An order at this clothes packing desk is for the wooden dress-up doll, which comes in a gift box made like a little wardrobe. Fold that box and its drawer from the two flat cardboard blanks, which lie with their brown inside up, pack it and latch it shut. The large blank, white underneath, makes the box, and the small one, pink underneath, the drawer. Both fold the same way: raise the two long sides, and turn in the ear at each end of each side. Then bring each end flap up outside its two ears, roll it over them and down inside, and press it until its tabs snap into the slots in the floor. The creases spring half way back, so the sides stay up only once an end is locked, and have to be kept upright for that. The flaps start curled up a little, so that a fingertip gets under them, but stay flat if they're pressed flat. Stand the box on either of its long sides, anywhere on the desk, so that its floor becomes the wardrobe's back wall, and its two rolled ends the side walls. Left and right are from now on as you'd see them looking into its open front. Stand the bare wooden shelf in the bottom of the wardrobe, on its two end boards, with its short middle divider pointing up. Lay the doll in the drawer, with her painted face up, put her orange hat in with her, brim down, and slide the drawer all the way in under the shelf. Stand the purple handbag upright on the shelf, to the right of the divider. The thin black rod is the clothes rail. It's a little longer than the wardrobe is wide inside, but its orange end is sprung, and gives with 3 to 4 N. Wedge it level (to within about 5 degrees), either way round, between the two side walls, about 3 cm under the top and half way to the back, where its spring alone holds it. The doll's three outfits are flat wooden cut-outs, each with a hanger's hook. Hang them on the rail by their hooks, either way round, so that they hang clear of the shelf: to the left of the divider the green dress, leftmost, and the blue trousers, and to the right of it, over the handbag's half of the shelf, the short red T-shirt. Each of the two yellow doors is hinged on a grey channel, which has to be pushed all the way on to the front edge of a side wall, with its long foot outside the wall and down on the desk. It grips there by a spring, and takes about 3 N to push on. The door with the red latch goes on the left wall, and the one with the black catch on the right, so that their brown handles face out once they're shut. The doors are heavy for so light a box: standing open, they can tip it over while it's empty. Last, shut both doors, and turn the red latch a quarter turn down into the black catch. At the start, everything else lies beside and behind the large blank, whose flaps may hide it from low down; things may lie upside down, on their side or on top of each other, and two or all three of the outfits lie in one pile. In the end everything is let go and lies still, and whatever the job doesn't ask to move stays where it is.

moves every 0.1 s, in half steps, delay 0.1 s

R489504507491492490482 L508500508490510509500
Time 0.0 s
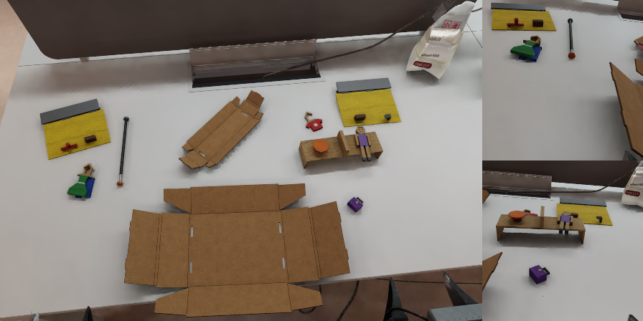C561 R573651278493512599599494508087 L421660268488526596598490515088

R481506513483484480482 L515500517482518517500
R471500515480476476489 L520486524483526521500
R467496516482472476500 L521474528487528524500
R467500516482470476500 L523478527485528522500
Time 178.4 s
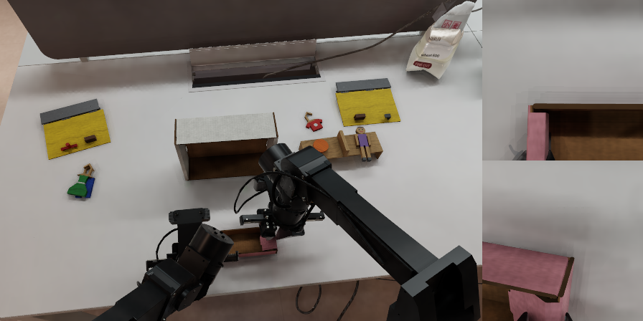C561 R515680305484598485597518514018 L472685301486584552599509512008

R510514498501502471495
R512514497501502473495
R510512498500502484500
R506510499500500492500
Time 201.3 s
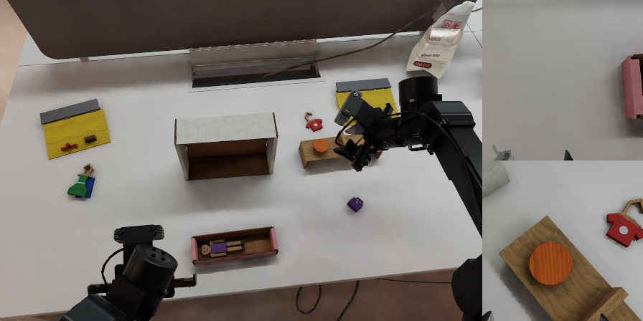C561 R554660353449577537555496583056 L455667287487585551599509511026

hold
R486522510500500502493
R475540516500498502493
R475542516
R479534514
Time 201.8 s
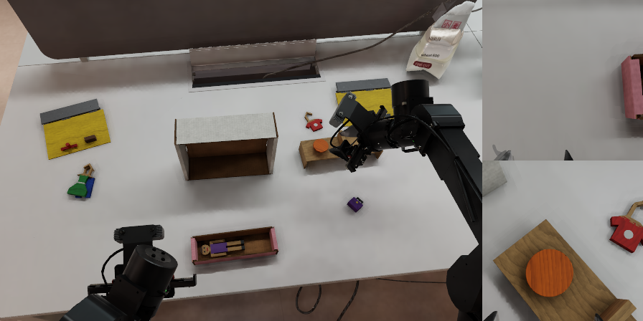C561 R551665354448577536555497584050 L455667287487585551599509511026

R483524516
R485522514
R488518511
R492512510
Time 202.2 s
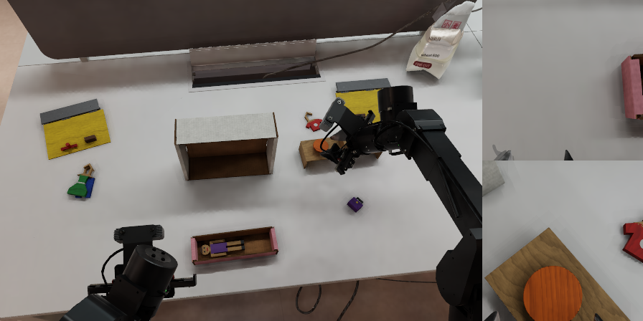C561 R548670356447577536554498584050 L455667287487585551599509511026

R494510510
R492512510
R492512510
R493512512
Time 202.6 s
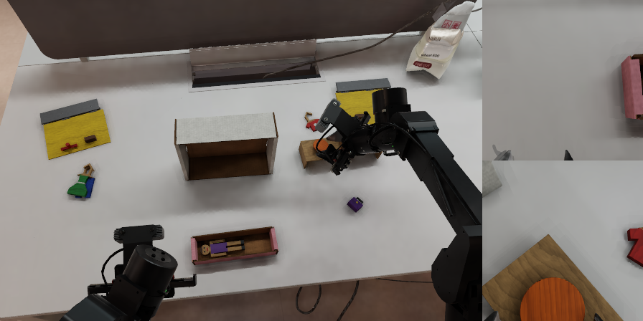C561 R546673357447577536554498584050 L455667287487585551599509511026

R496508509
R500502506
R501498506
R501500504
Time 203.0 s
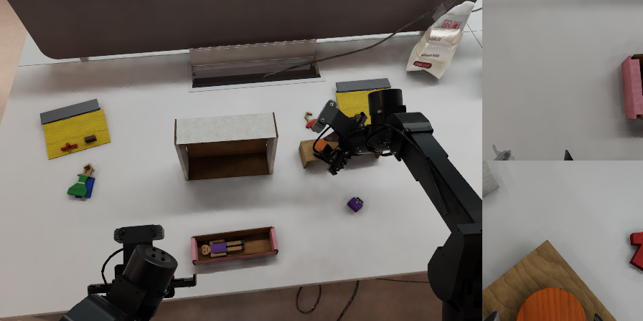C561 R546674358447577536554498584050 L455667287487585551599509511026

R501500504
R501500504502502500460
R500500502502500500460
R502500501500500500464
R502500500500500500466
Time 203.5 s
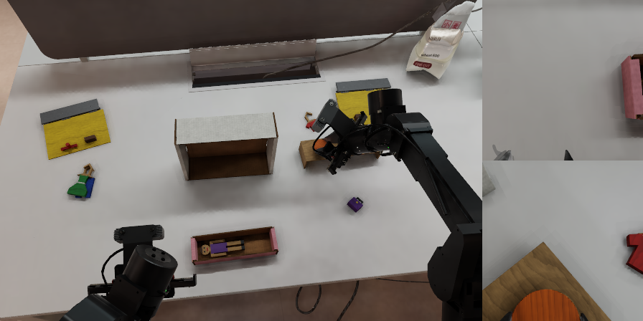C561 R546674359447577537554497584035 L455667287487585551599509511026

R502500500500500500466
R502500500500500500466
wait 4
R500476500 L515492509496510493505
R500454498 L532484519494522485505
R500438498 L543476522495530479500
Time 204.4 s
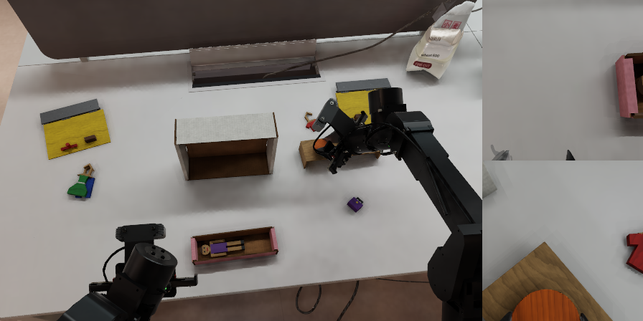C561 R546672358447577536555498584035 L457667288491586551600506507029

R499436496 L545478522495534479500
R485454479501504512490 L542480520497532480500
R469476460502508524490 L539482517498530482500
R456482455504508534490 L542478520501530481500
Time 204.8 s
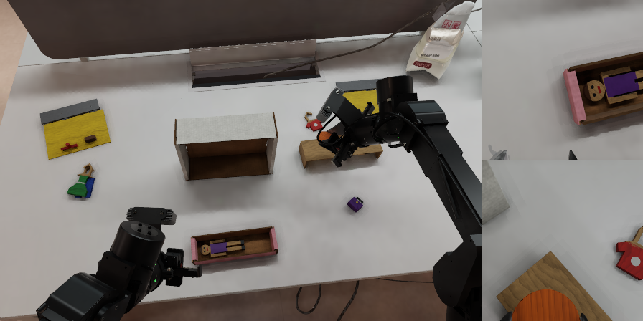C561 R546664357447576537556498583035 L464664292509587548600494492030

R450472463509508537490 L545476522503532481500
R450466463509506537490 L547474523505534478509
R451468461507506537490 L547474523505536478509
R451470459506504540490 L532480515519556503505
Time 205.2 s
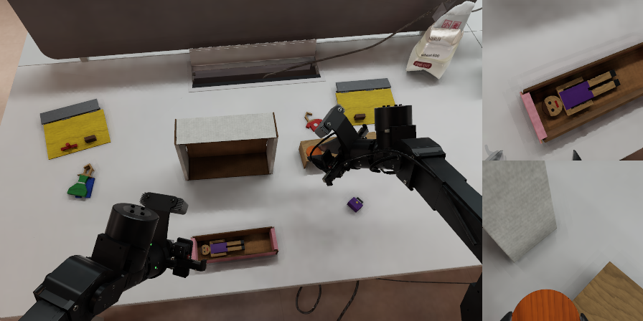C561 R538663346435563542560510579035 L472660296530585544594481472036

R451470459506502540490 L516488506536574528500
R468474477476520543490 L508494500546586544500
R483476496444538549490 L506494500549590548500
R495482503422548552490 L506494500549590548500
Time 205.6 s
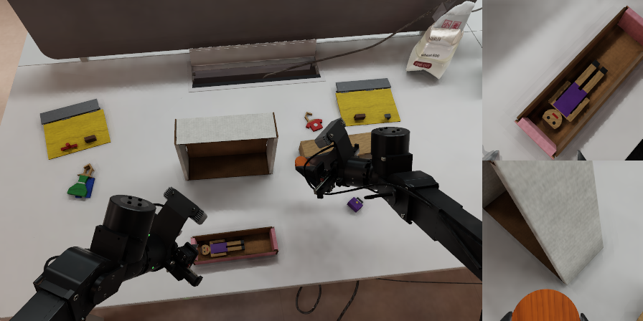C561 R531661339425550544563532570035 L475659298536582544574504432038

R497488503416550554490 L504494501549590548500
R496490501415550554490 L506494500549590548500
R496490501415550554490 L506494500549590548500
R496490501415552554490 L506494500549590548500
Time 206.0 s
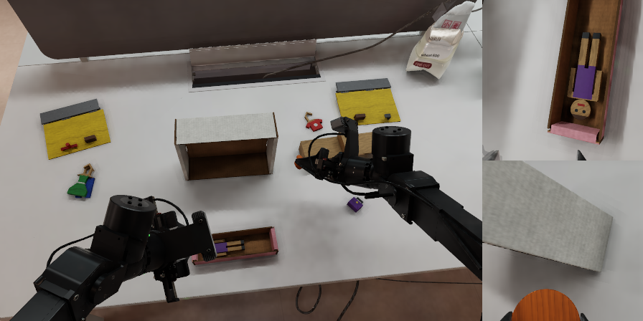C561 R531660339425549544561577519035 L475658298538580546521541411038

R497492503415552554490 L506494500547590548500
R497492503415552554490 L506496499547590548500
R497490503415550554490 L506496499547590548500
R498492500414550552490 L506496499547590548500
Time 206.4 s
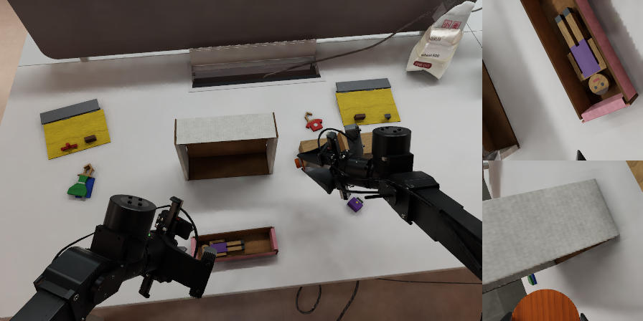C561 R531660339424549543530585456035 L476658298540579546459561432038

R498492500414550552490 L505496497547590548500
R480488478442528547490 L520488507536570522500
R463484458472508544490 L537480516522550497500
R447476445490494542490 L548472521516540480500
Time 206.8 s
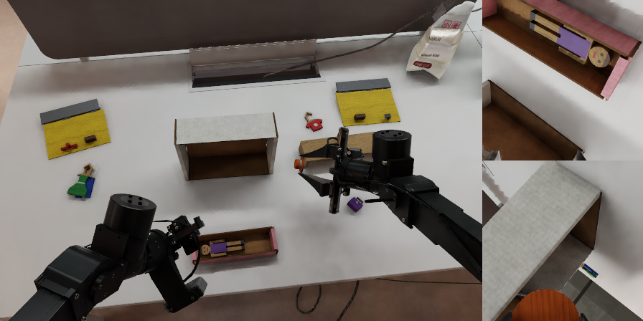C561 R530661336421545542492559420035 L478658298546577544423559477038

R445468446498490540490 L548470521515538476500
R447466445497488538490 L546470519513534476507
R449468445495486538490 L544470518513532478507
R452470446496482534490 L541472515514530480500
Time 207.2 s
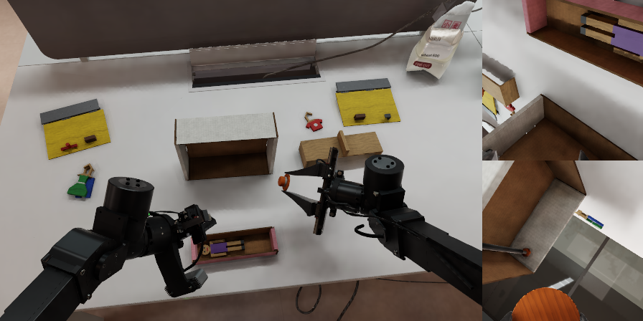C561 R521659325411528535483552416025 L486654303564567538429570497043

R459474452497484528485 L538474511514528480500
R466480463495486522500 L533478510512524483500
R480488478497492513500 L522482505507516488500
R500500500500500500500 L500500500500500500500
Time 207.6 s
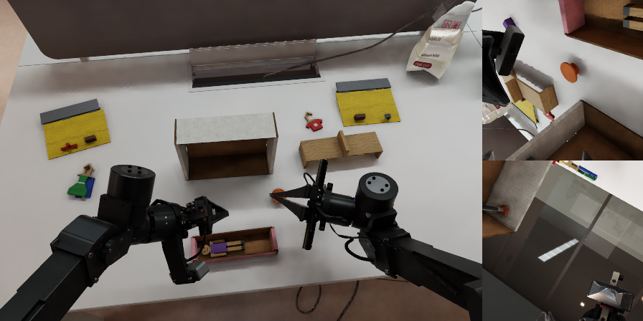C561 R514655317405514527482545413000 L492651306575558533436576512045

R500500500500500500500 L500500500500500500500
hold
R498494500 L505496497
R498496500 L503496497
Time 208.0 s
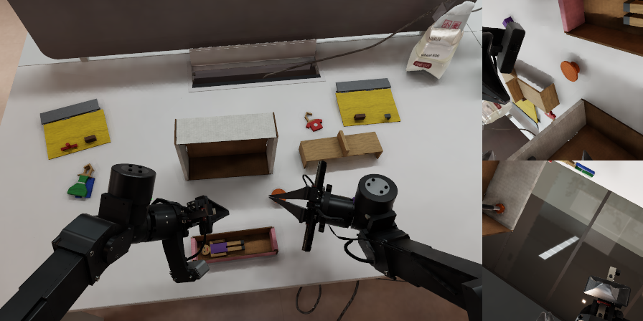C561 R514656317405514526482544412000 L491651306574558533436576512045

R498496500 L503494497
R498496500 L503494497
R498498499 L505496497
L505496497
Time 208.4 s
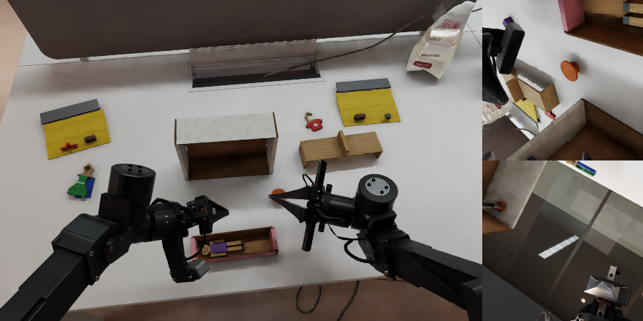C561 R514655317404513526482545413000 L491651306574558533436576512045

L504496499
L502496500
hold
hold
